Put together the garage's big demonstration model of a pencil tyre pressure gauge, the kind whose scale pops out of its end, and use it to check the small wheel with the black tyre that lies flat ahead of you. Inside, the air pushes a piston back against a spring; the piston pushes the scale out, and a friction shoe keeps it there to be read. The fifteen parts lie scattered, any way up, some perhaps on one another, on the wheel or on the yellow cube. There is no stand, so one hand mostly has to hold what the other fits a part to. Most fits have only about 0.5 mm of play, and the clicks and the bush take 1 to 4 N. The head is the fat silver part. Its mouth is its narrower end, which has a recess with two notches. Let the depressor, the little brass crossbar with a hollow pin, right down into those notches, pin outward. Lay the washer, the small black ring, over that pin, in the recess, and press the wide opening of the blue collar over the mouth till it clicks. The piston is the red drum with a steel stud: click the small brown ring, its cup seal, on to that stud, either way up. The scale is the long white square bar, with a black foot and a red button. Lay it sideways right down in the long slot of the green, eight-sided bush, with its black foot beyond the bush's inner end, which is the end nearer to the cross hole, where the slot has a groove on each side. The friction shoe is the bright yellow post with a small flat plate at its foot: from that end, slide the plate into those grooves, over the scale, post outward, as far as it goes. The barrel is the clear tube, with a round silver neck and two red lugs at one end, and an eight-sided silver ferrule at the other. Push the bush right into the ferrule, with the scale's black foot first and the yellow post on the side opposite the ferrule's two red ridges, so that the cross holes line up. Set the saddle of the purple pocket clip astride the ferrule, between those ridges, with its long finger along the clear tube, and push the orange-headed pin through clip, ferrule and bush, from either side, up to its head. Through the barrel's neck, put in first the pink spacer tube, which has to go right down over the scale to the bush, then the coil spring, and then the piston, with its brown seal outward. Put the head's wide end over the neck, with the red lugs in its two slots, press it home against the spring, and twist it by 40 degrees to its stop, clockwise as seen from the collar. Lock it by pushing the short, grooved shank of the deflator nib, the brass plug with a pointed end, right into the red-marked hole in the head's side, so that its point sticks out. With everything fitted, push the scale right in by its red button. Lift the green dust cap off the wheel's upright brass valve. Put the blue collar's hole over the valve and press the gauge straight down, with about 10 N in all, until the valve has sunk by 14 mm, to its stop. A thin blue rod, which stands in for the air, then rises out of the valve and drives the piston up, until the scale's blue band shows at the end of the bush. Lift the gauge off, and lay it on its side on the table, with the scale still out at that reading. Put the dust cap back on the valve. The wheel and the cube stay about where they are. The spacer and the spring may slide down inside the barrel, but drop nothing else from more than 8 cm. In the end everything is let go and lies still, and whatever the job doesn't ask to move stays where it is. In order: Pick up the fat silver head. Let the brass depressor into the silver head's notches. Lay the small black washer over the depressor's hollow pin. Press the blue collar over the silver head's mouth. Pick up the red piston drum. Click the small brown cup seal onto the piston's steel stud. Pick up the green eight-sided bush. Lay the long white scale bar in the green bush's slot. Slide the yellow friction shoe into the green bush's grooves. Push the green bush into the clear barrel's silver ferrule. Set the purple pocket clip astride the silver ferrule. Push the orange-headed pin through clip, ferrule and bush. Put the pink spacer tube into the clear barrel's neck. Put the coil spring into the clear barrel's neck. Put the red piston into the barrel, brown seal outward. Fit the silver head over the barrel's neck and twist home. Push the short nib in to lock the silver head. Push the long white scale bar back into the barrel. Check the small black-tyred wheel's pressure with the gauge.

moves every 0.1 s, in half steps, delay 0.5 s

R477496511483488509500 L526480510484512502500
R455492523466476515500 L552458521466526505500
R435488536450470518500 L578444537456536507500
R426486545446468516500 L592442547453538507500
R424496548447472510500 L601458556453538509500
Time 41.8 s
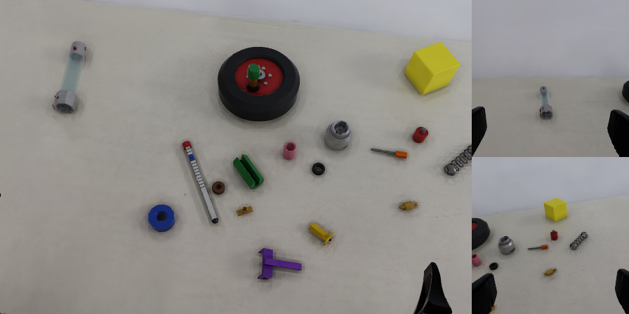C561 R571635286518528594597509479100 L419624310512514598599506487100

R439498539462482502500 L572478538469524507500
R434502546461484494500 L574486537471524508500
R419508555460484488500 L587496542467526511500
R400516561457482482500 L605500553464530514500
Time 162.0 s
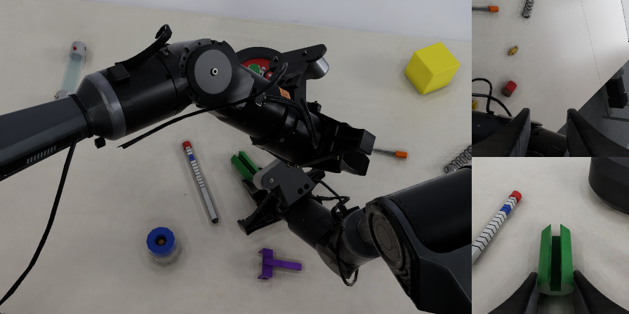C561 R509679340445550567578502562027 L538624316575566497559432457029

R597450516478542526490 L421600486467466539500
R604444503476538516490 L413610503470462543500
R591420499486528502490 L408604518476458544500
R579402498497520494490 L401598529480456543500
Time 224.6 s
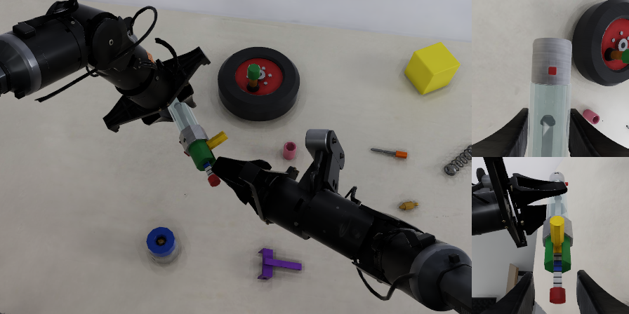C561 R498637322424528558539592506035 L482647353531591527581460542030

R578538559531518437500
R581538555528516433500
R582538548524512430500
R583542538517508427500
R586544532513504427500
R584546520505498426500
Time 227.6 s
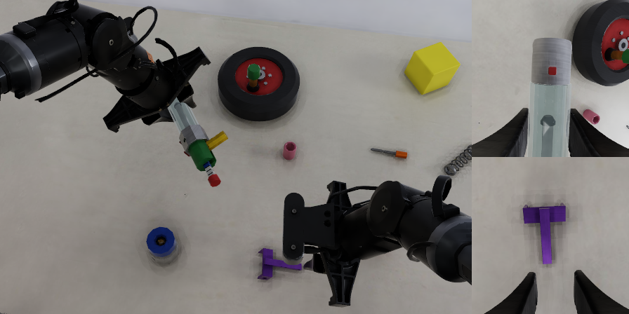C561 R528668302468594506506496600030 L482647353531591527581460542030

R497502496
hold
hold
hold
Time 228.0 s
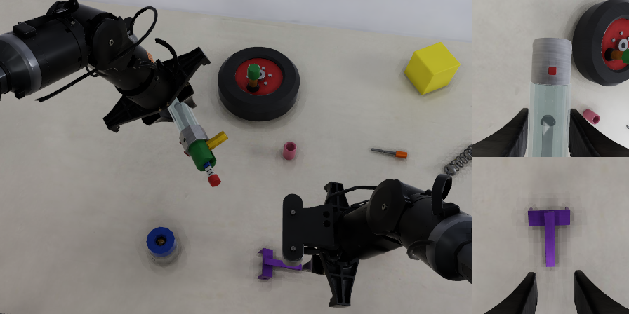C561 R528668302467594505505497600030 L482647353531591527581460542030

R494518499
R488534498
R486542500
R490540500
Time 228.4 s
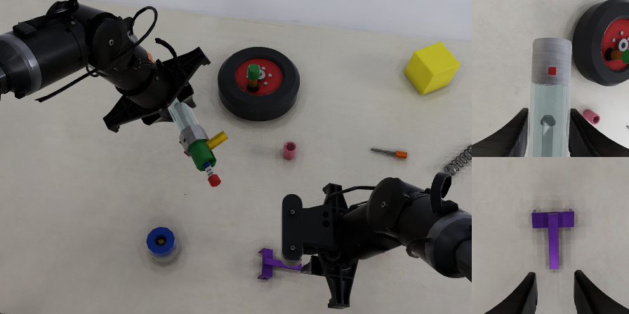C561 R528668301466594503506499600030 L482647353531591527581460542030

R491534497
R493528497
R495520497
R497518496
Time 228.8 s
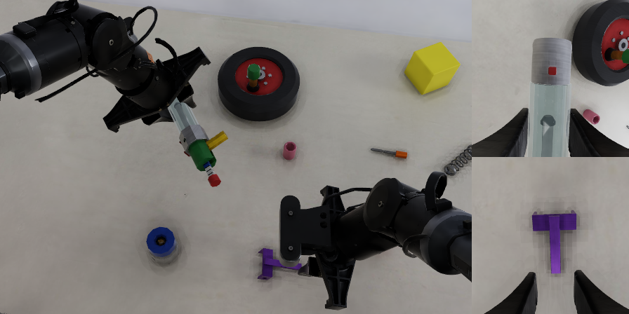C561 R526672301465594502506501600030 L482647353531591527581460542030

R497518496
R497522494
R497522494
R499518494
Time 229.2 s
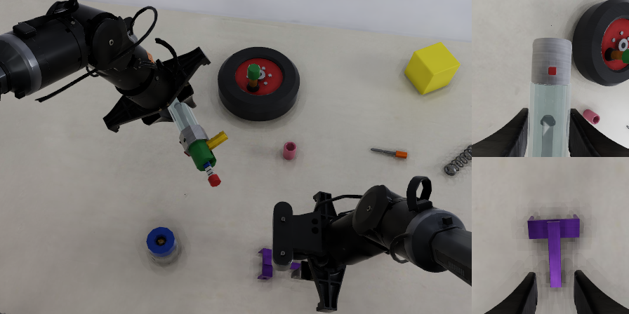C561 R525676301465594502506500600030 L482647353531591527581460542030

R499512496500500498484
R501508496500500498484
R501506496502500498478
R501504496502500498485
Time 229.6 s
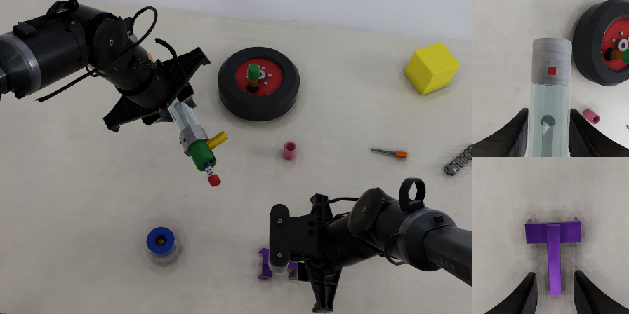C561 R524678301465594502506500600030 L482647353531591527581460542030

R501504496502500498491
R501504496502500498491
R501504496500500498491
R501504496
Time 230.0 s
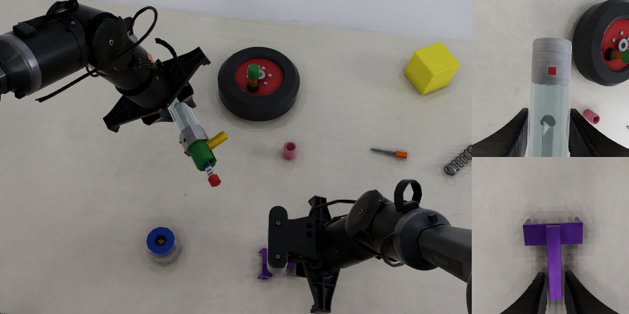C561 R524679301465594502507500600009 L482647353531591527581460542030

R501504496
R501504496
R501504496
R501504496
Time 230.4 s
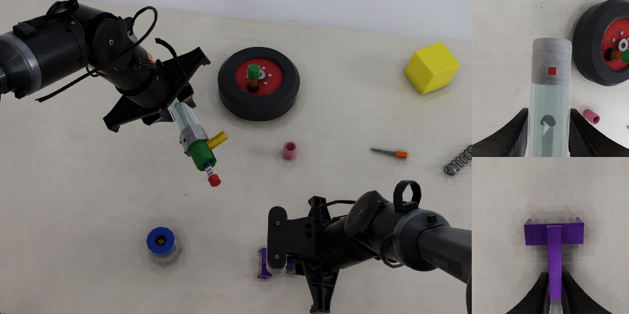C561 R524679301465594503507500600009 L482647353531591527581460542030

R501504496
R501504496
R501504496
R501504496
R501504496
R503482495 L476468530521512505490
R505460495502500500491 L454436559542522510490
R513446490504496497491 L437408578557532518490
R517440481506492497491 L429392581564534521490
R529444467507486495491 L432390573565536527490
R542448457511482492491 L435392564563536531490
R551454452515482490491 L440396556562534535490
R557458451516482487491 L441398549558534538490
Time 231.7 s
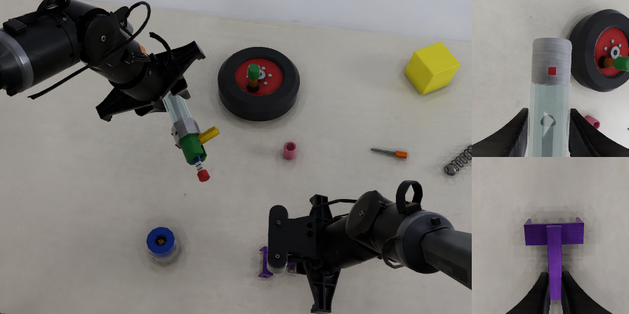C561 R524675301466594505507498600009 L477641360530588537586458528030

R561464450518482485491 L445400541557532542490
R563468450520484483491 L447402536555532544490
R568472451521486481491 L454406529553532547490
R570476453523490480491 L457410527552530549490
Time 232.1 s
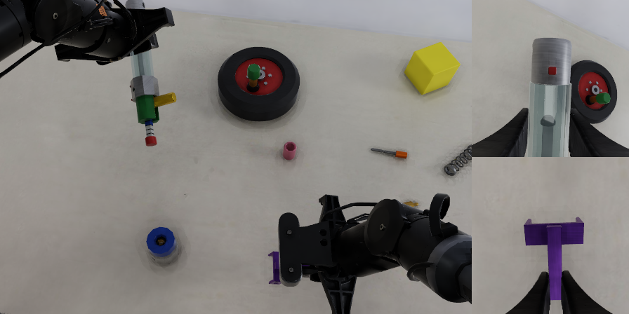C561 R529667296468595508498491600009 L467625371528576559595468497030

R572480455523496478491 L465420521550530551490
R574486457525500478491 L470426519546530554490
R577490460525510476491 L478438515545532556490
R577492462525518478491 L484444513541532559490
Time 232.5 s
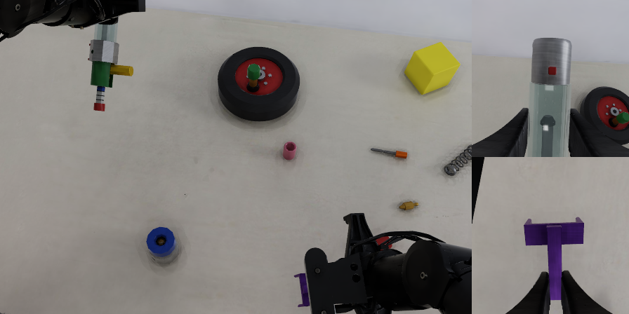C561 R537662289474595515490482598009 L459614377524564573597491476030

R555494476516516483491 L491458505530522540490
R533496489507510491491 L494468501519512521490
R516496498501504496491 L496476499511504506490
R508494499 L498478498509502503490
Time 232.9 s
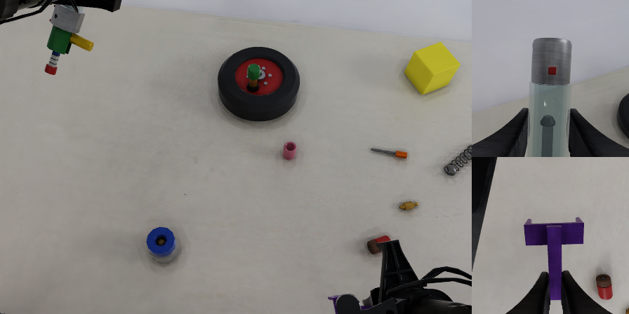C561 R549659280485594530484468593009 L454603381522551583587529459030

R506494499 L498478498506500501490
R504494499 L498478498506500499490
R504496501 L500482498
R502496502 L500486500
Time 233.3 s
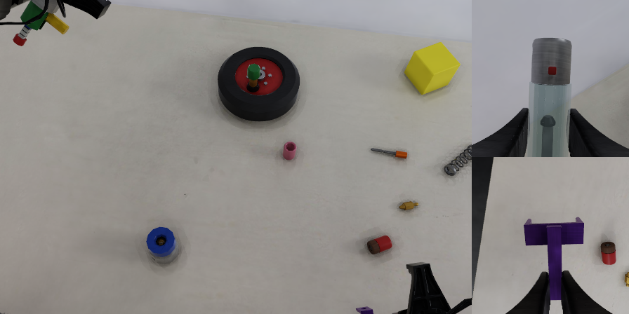C561 R556659278493592537487462592009 L453600383522546586576548455030

R502496502 L500492500
R500496502
R500496502
hold
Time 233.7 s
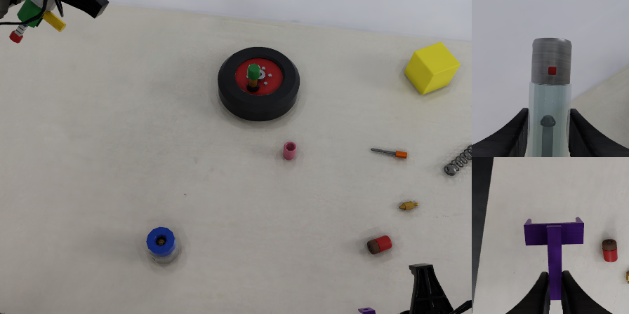C561 R556659277493593537488462592009 L452599382522545587575549456030

hold
hold
hold
hold
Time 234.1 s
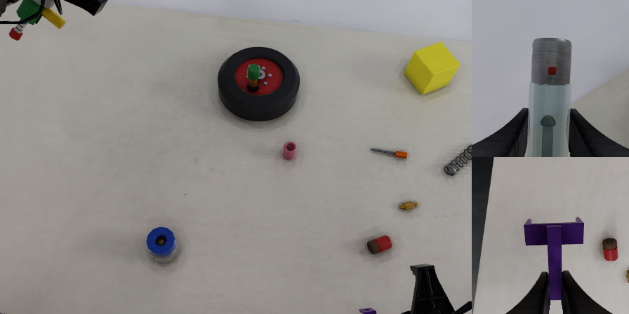C561 R556659277493593537488462592009 L453598382522544587575549456030

L546518499505516507490
L594536496509532517490
L630554489511546523490
L647572482512550527490
L644578474512550527490
L643576467514548524490
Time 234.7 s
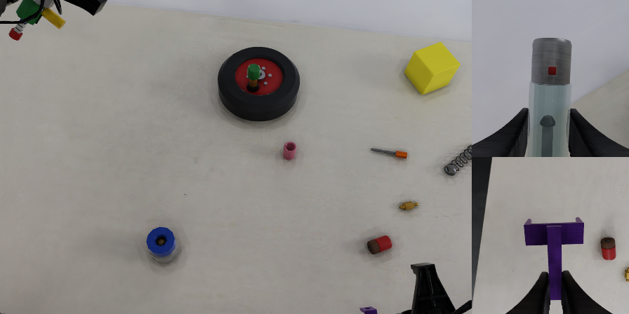C561 R556658277493592538488462592009 L453598382522543587575549456030

L639574457518546526490
L636572451520546525490
L633572442522544525490
L628574436523542521490
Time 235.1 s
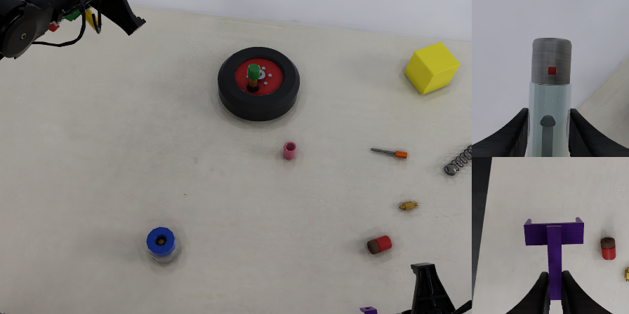C561 R556658277493592538488462592009 L474604380540539583557561445030

L623574429525542520490
L618574424525540519490
L581554445516528514490
L542536469507514509490
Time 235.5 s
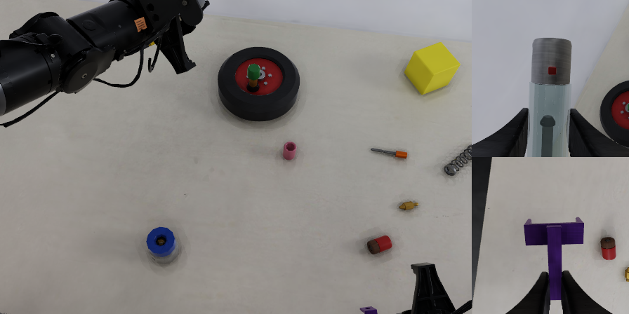C561 R556658277493592538488462592009 L495613373556536575532574441030

L514520488
L503516495
L502516498
L502516498
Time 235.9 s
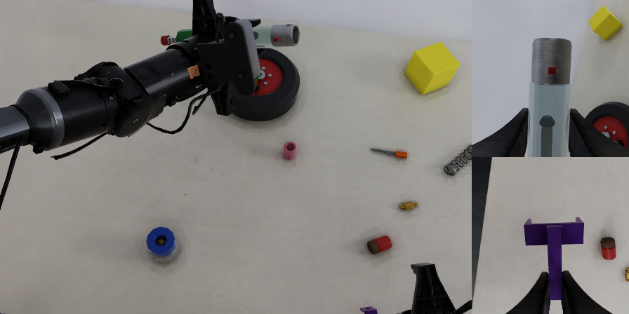C561 R556658277493592538488462592009 L514622362568532566512584447030

L502516498
L500514498
L500510498
L502504498
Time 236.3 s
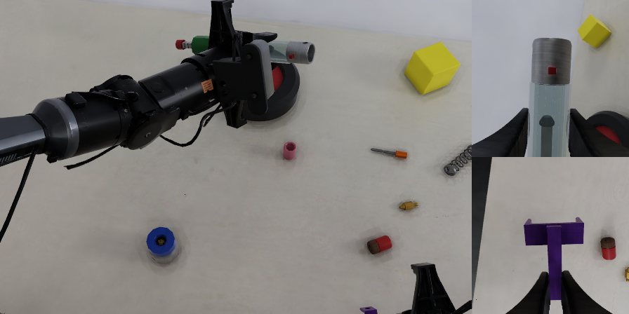C561 R556658277493592538488462592009 L515623361569532565510585448030

hold
hold
hold
R500460512513514508491 L538516468515514504490
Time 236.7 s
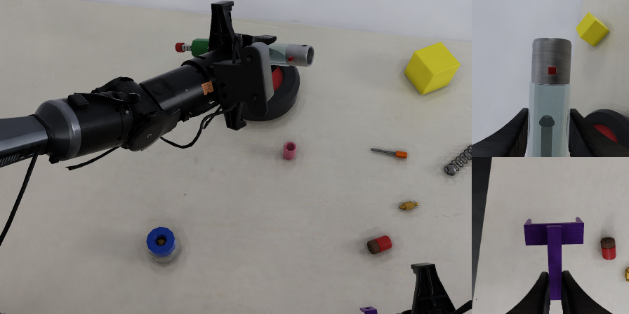C561 R556658277493592538488462592009 L515625361569533565509584447030

R502418524526526514491 L572534439527528508490
R495390531530534524491 L594550411538538512490
R489382532527536530491 L596554399543538514490
R479384535518538538491 L587550392546536513490
R469388539513540545491 L579544391550534511490
R464400546501542548491 L568542385552532508490
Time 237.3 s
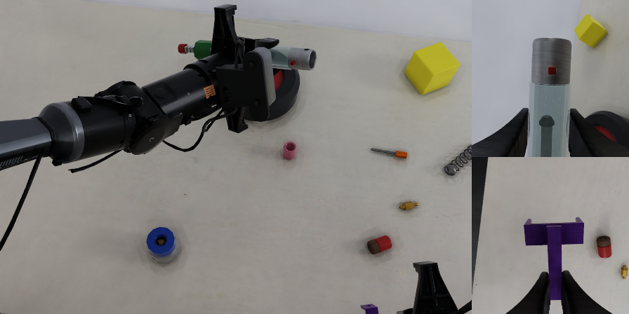C561 R556653279493589544493455589009 L520627357572530563506587452030

R459416553491542550491 L561542382552532506490
R459442563481542547491 L550542375553530504490
R458462569475542546491 L542542372555528504490
R462492572465542540491 L527532395549522503490
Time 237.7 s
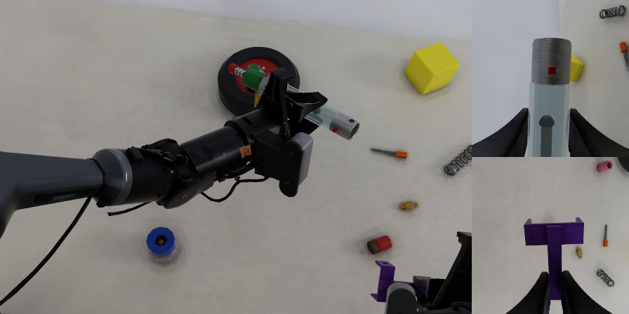C561 R554632286489580559520444580009 L535637339583523551489596475030

R462512572461542536491 L516522419538516500490
R468538568458542529491 L506508457522508499490
R471554563455542523491 L502500484510502499490
R473564549456538515491
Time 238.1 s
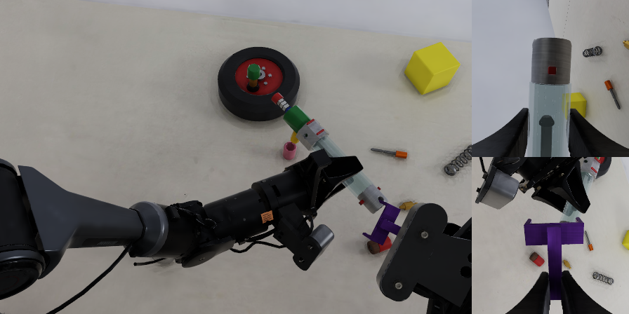C561 R549619295483580557551457575009 L545644319591512540484598507030

R475570538457534510491
R481560523470524504491
R488552514482514501491
R493534507492506499491
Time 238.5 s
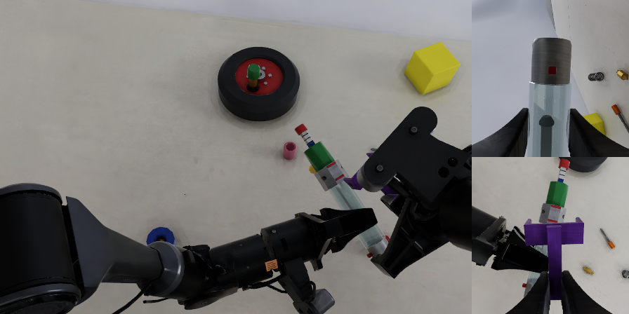C561 R544623307481589542573484566009 L547647308594507534485596524030

R497518507
R499512506
R499512504
R499512504
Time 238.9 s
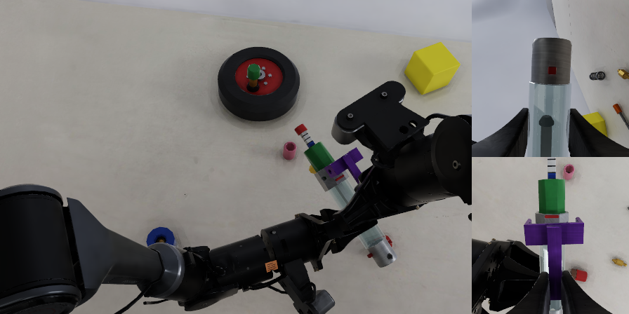C561 R541633312483595527584500555009 L547647309594506534485596524030

R499512504
R499510504
R500506502
hold
hold
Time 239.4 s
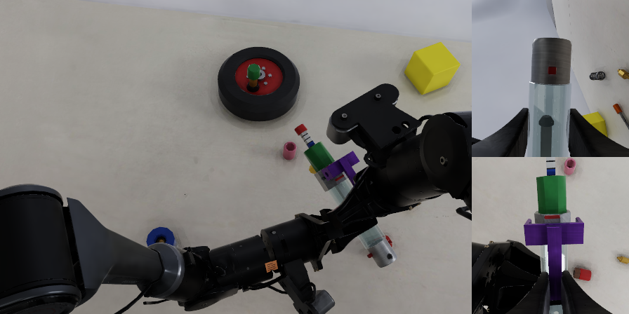C561 R541634312483595526584500555009 L547647308594507534485596524030

hold
hold
R498506498
R498512498502500500491
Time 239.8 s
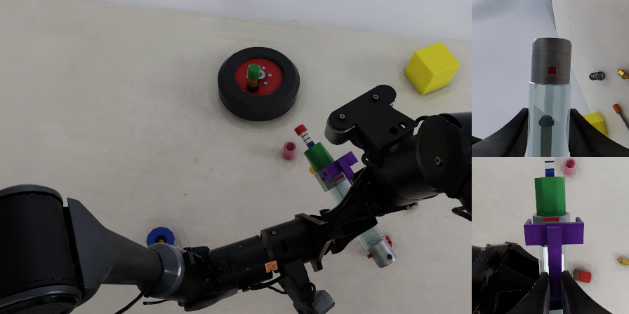C561 R541635312483595526584500555009 L547647308594507534485596524030

R497516496504502497491
R498510498
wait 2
R498496500
R500496500
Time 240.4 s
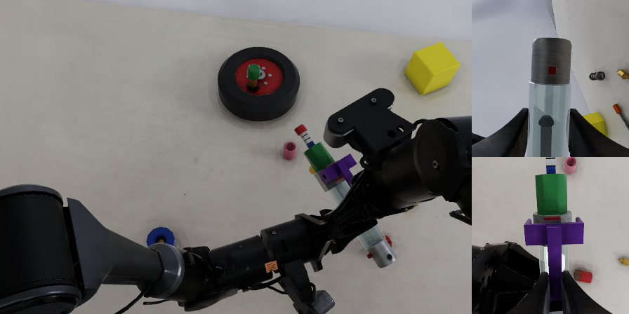C561 R540637312484595526584499555009 L547647308594507534485596524030

hold
hold
hold
hold
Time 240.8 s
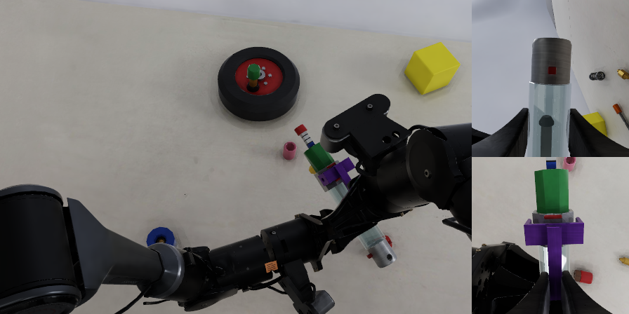C561 R540638312485595527584498554009 L547647308594507534485596524030

hold
hold
hold
R498502500
R498504500500500498491
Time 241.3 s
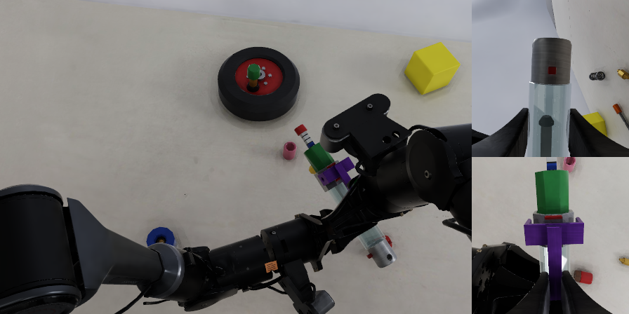C561 R540638312485595528584498554009 L547647308594507534485596524030

R498506500
R498510502
R499514504
R497514505
R497518505
R497516505
R498514502
R498510502
